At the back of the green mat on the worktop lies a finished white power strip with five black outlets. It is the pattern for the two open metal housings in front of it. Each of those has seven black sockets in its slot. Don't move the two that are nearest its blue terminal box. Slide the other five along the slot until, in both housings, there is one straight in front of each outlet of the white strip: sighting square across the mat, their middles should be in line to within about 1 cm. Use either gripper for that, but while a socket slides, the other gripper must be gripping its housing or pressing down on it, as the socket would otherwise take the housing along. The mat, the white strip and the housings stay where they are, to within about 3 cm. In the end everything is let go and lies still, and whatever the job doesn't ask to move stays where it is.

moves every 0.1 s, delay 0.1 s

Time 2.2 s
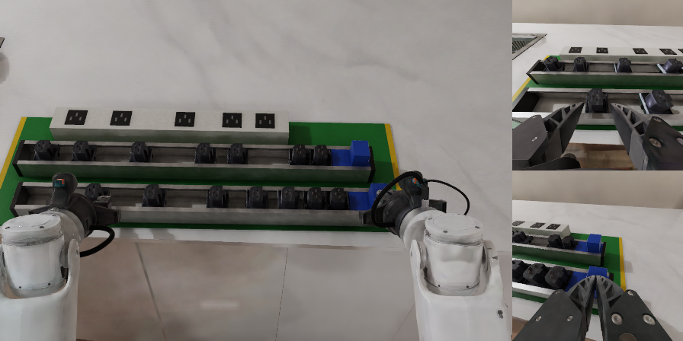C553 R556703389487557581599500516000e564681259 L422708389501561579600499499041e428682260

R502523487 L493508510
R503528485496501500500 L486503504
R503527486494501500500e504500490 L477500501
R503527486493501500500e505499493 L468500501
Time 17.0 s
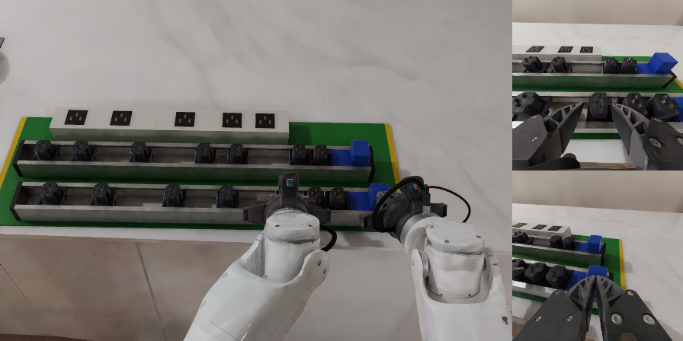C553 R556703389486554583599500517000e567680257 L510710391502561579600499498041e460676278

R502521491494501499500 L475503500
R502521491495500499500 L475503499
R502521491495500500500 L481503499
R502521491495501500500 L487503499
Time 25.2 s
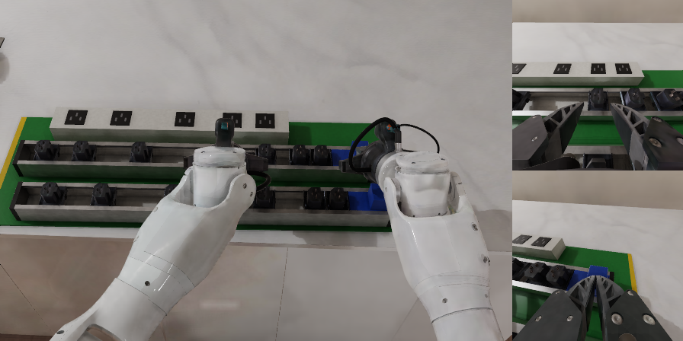C553 R550703415486560579599500517000e568669286 L485705411501567575600501498041e445668295

R502523489494501499500 L450499497
R502523489494500499500 L442501500
R502523489494500499500 L443501500e458495493
R502523489494500499500 L444501500e457492493
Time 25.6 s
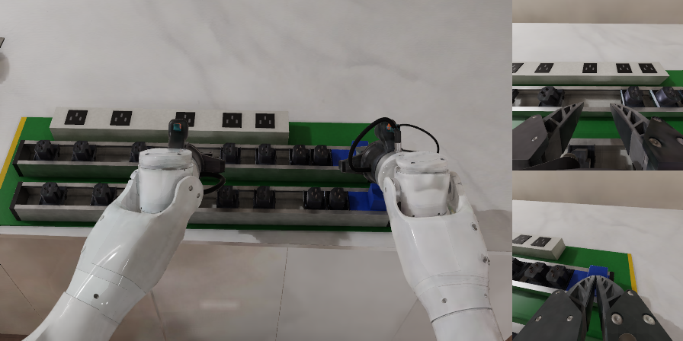C553 R550703415487560579599500516000e568669286 L463703409501567574600500498041e430670290

R502523490494500499500 L443499501
R502523490494500499500 L457498501
R502523489495501499500 L468499500
R502523489495501499500 L486501499
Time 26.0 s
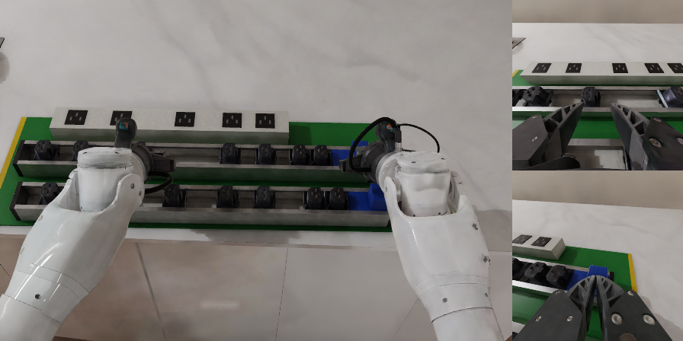C553 R550703415486560579599500517000e568669286 L443703410501567575600501498041e416666288

R502523489494500499500 L495501499
R502523489494500499500
R502523489494500499500
R502523489494500499500
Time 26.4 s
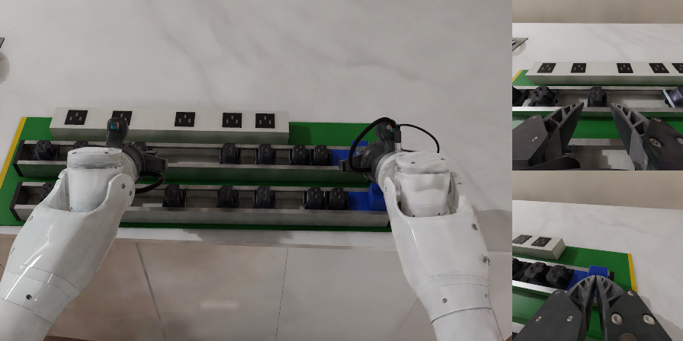C553 R550703415487560579599500517000e568669286 L440703410501567575600501498041e414666287

R502523489494500499500
R502523489494500499500
R502523489494501499500
R502523490494501499500
R502523489494500499500
R502523489494500499500
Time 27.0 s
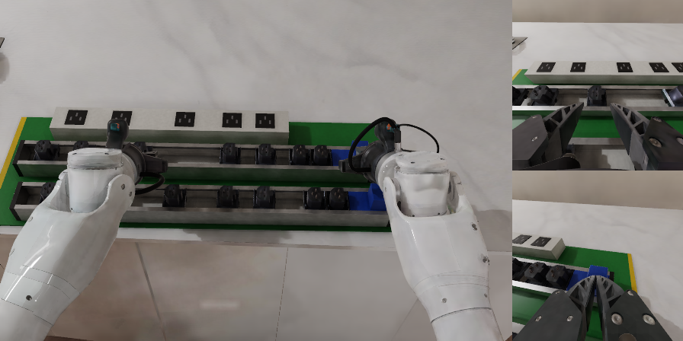C553 R550703415487560579599500516000e568669286 L441703409501567575600501498041e415666287

R502523490495500499500
R502523490495500499500 L500509510
R502523489494500499500 L500517520
R502523489494501499500 L500518521
R502523489494501499500 L500514518
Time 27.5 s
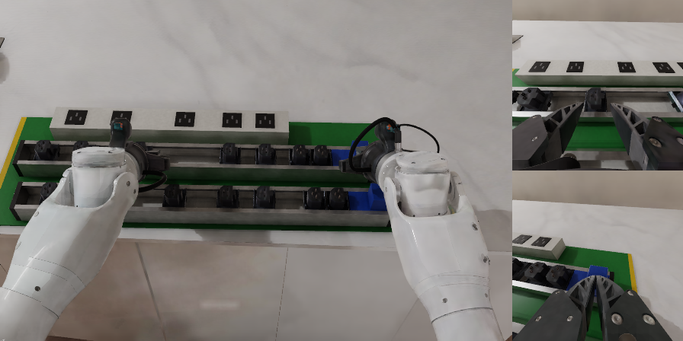C553 R550703415486560579599500517000e568669286 L441708414502566575600500498041e417665290

R502523489494500499500 L507508510
R502523489494500499500 L513503504
R502523489494500499500 L522500501
R502523489494500499500 L530500500
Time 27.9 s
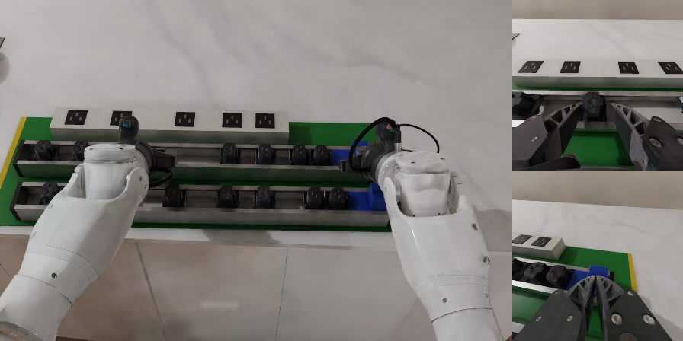C553 R550703415487560579599500517000e568669286 L444711418500567575600501499041e421663294

R502523489494500499500 L534500500
R502523490494501499500 L534500500
R502523490494501499500 L532500500
R502523489495500499500 L532499500
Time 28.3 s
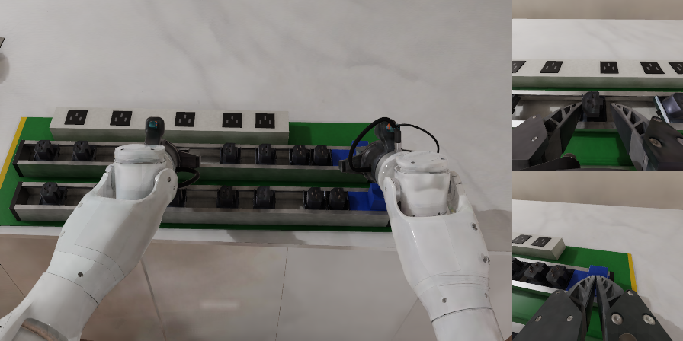C553 R550703415487560579599500516000e568669286 L455711418500567575600501499041e427665296

R502523489495500499500 L523499500
R502523489494500499500 L514499500
R502523489494500499500 L502497500
R502523489494500499500 L497495500
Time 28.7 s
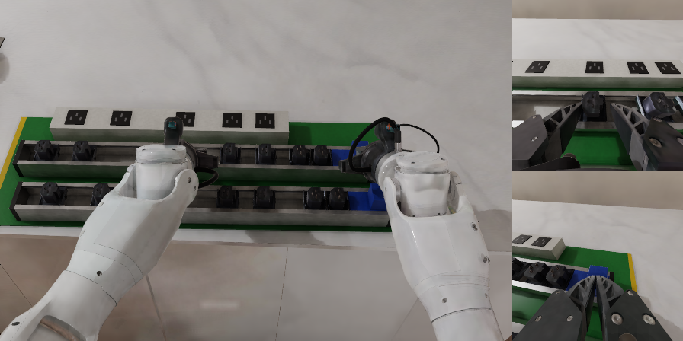C553 R550703415487560579599500517000e568669286 L462711417501567574600501499041e431665296

R502523489494501499500 L496488491
R502523489494501499500 L495483481
R502523489494500499500 L486484479e477506484
R502523489494500499500 L477486481e471502485
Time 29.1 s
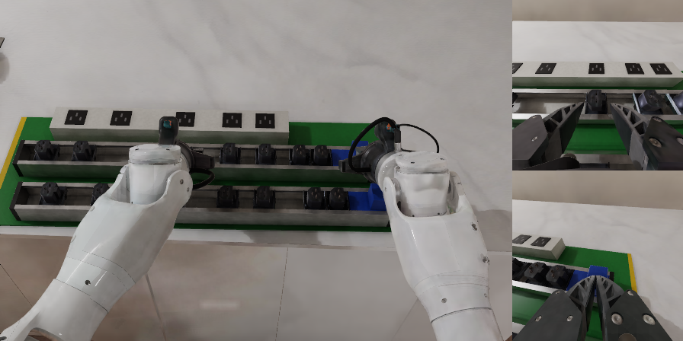C553 R550703415487560579599500516000e568669286 L460706413501567574600500498041e427667293

R502523489494500499500 L457493490
R502523490494500499500 L446498497
R502523490494500499500 L436501500
R502523489495501499500 L438500500
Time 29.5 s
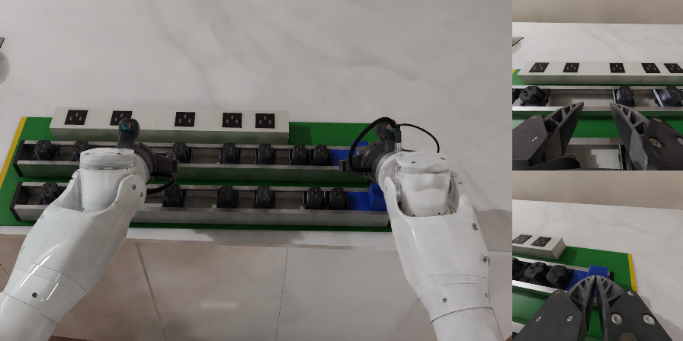C553 R550703415486560579599500517000e568669286 L443703409502566575600500497041e414665288

R502523489495501499500 L437501501
R502523489495500499500 L436502501
R502523489494500499500 L449500502
R502523489494500499500 L462499501
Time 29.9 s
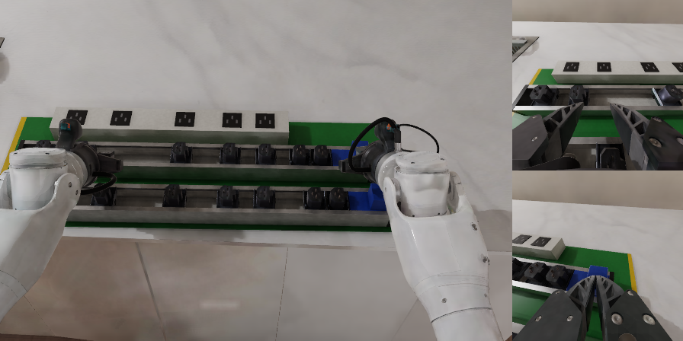C553 R550703415487560579599500517000e568669286 L419703410502567574600500497041e402659284

R502523489494500499500 L482499501
R502523489494500499500 L492500501
R502523489494501499500
R502523489494501499500
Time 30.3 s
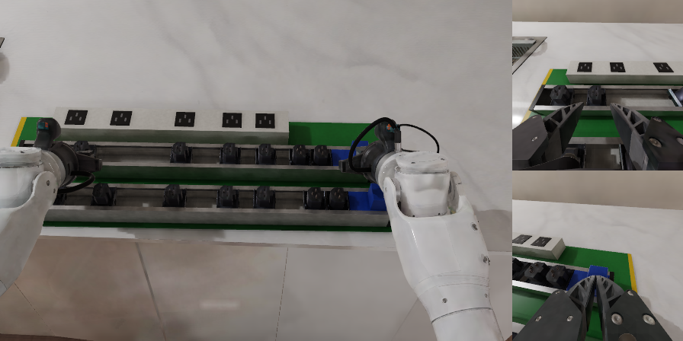C553 R550703415487560579599500517000e568669286 L412703410501567574600500498041e399657284

R502523489494500499500
R502523489494500499500
R502523489494500499500
R502523490494500499500
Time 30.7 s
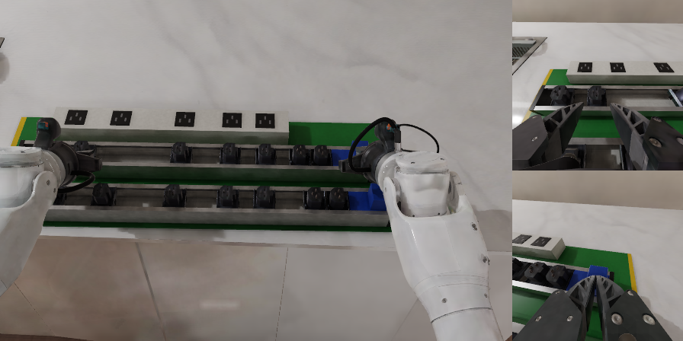C553 R550703415487560579599500517000e568669286 L412703410501567575600500498041e400657284

R502523490494500499500
R502523489495501499500 L500509510
R502523489495501499500 L501518520
R502523489494500499500 L501519520
R502523489494500499500 L500514516
